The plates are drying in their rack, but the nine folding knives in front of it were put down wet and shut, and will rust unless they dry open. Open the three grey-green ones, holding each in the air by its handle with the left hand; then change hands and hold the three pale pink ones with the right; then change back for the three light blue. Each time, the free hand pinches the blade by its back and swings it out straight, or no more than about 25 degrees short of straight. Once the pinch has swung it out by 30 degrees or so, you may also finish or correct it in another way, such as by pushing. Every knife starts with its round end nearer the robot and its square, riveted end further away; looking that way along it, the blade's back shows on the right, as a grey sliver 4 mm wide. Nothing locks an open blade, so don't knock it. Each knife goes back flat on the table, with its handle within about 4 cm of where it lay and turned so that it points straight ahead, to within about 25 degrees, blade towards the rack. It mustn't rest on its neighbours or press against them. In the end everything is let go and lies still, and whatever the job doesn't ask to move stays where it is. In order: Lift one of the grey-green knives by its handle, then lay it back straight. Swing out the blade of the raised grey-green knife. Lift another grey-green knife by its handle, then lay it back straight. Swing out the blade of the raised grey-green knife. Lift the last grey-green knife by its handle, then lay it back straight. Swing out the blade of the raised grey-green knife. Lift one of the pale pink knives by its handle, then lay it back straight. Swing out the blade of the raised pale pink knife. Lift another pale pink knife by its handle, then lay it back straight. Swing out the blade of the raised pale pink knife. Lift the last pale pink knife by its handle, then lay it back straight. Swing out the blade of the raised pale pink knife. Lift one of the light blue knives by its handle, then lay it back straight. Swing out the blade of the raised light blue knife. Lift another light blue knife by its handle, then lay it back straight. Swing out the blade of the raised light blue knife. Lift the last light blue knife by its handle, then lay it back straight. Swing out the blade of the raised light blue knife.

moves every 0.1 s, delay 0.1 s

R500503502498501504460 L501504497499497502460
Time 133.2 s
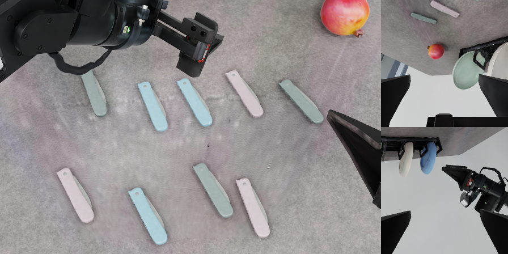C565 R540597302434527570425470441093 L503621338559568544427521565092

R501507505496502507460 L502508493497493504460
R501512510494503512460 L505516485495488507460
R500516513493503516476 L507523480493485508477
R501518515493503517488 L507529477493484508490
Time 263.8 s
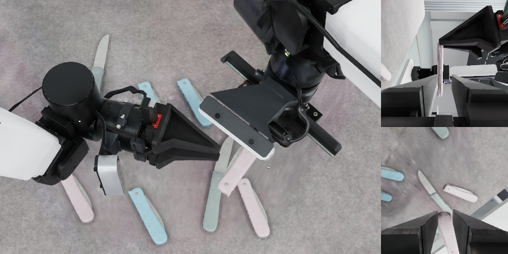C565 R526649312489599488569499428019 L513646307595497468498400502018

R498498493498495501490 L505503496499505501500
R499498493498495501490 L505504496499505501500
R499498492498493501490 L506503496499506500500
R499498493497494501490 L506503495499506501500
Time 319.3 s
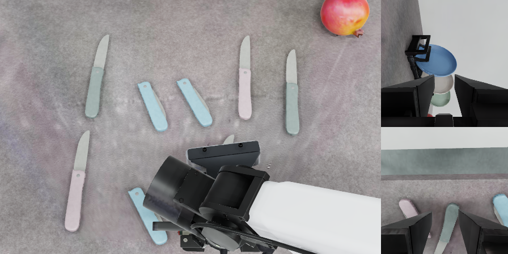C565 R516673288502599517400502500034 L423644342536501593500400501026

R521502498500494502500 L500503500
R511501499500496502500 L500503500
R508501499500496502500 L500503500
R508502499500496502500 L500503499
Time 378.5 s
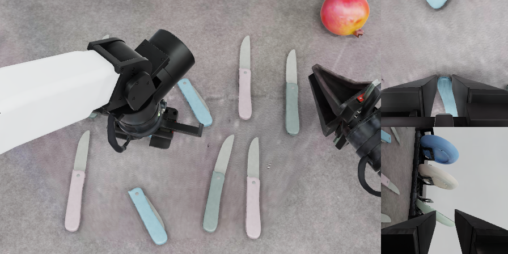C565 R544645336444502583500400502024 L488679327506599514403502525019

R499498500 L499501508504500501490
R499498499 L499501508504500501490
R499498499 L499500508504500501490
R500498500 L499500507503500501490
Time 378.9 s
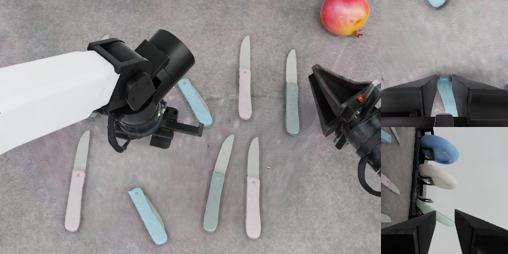C565 R544645336444502583500400502024 L488679327506599515403503525019

R500498500 L499501507503500501490
R499498499 L498501507503500501490
R499497500 L498500507503500501490
R499497500 L498500507503500501490
R499498499 L498500507503500501490
L498501507503500501490
L498500507503500501490
L499500506503500501490
L499500505503500501490
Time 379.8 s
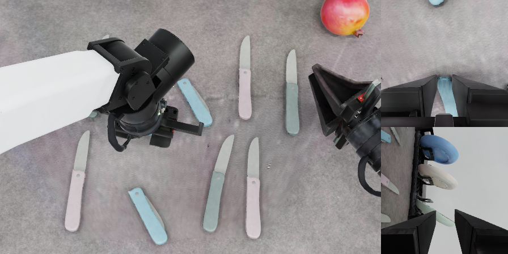C565 R544645336444502583500400502024 L488679327506599515403502525019

L499500505503500501490
L499500505
L499500505
L499500505
L499500504
L500500503
L500500502
L500500502
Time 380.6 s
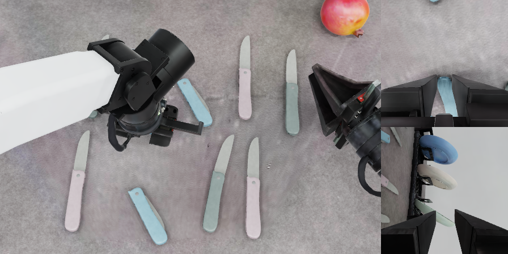C565 R544645336444502583500400502024 L488679328506598517403501525019

hold
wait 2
L500500502501500500518
L500500501500500500518
L500500500500500500513
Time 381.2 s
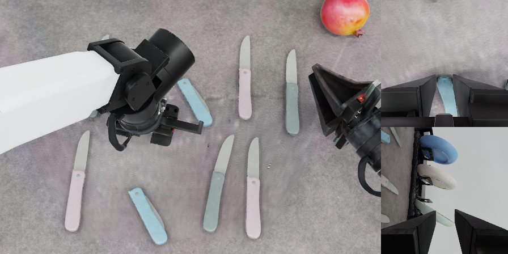C565 R544645336444502583500400502024 L488679329506598518403501525028

hold
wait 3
L499494500
L499487500
L500484496499497500500
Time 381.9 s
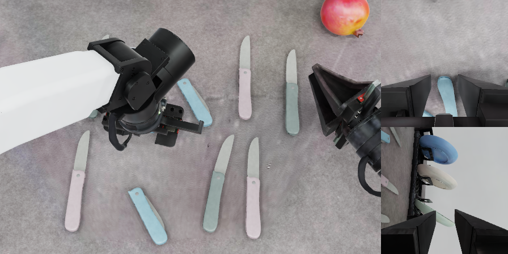C565 R544645336444502583500400502024 L488679329506598518403501525035

L500484492500494500500
L501488478499489501500
L503489467499486501500
L502493476499490500500
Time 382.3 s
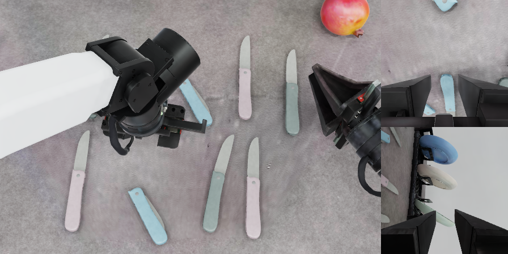C565 R544645336444502583500400502024 L489674324503598518401500517035

L501495477499490500500
L501497471500489500500
L504496466500490500500
L504497466500489500500
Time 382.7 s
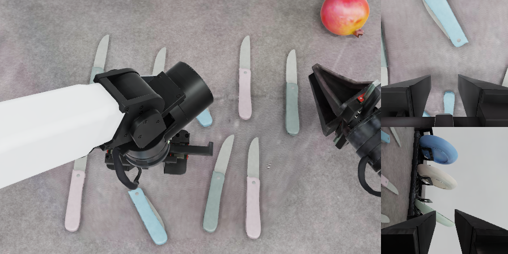C565 R544645336444502583500400502024 L490672312501598517400500506035

L502499466500487501500
L502500466499488501500
L501500469499488500500
L501500474500488500500
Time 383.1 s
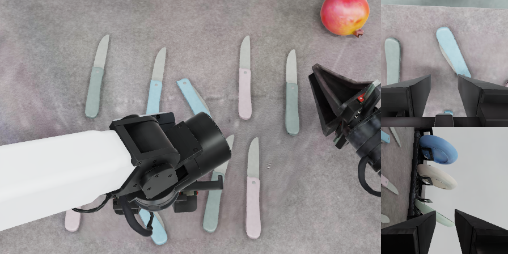C565 R544645336444502583500400502024 L492673299499599517400500493035

L501501478500489501500
L499500486500492501500
L498500489501492501500
L498501490501492501500
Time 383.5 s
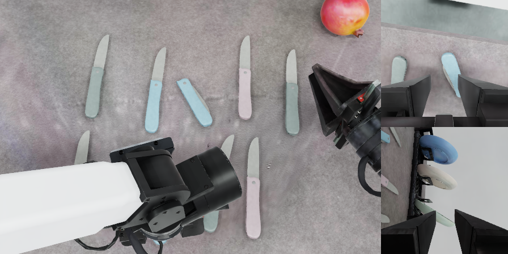C565 R544645336444502583500400502024 L493673292497599516402500483035

L499501489500493501500
L498500491500494501500
L497500494500496501500
L497501494500496501500
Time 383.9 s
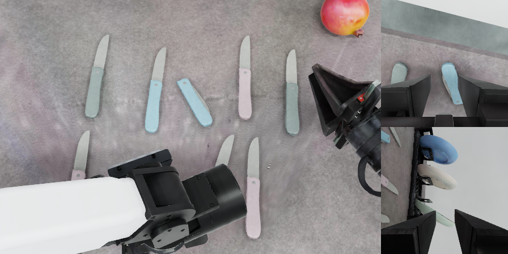C565 R544645336444502583500400502024 L494674288496599516403500476035

L498502494500495501500
L498502494500495501500
L498502496500496501500
L498502498500497501500
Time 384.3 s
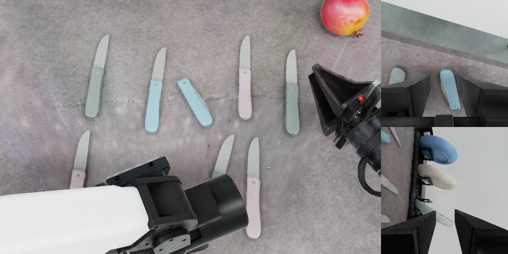C565 R544645336444502583500400502024 L494675286495599516404500471035

L498501499
L498500499
L498499499
L498499500
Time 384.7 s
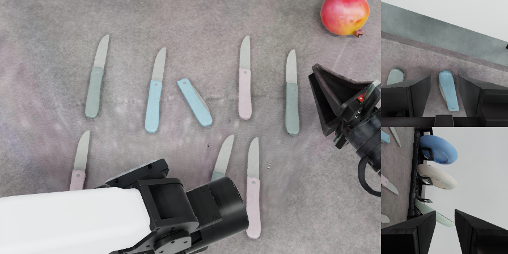C565 R544645336444502583500400502024 L494675285494599516405499470035

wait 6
L499495514
L500490527
L500491526
L498496522
L499499519
